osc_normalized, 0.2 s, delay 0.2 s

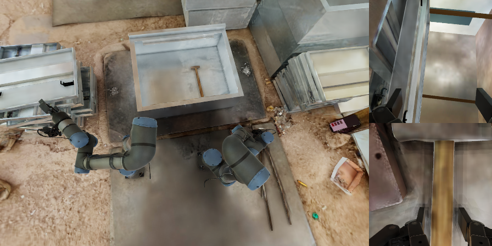R 73 -630 16, 0 0 -100, -36 -93 0, 44. L 357 637 468, 76 65 -6, -2 12 99, 88. Camera -110 -13 1374, 30 -9 -95, -11 -99 5

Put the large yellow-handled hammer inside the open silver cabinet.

[0.004, 0.000, 0.000, 0.000, 0.000, 0.000, 0.93, 0.000, 0.000, 0.000, 0.000, 0.000, 0.000, -1.00]
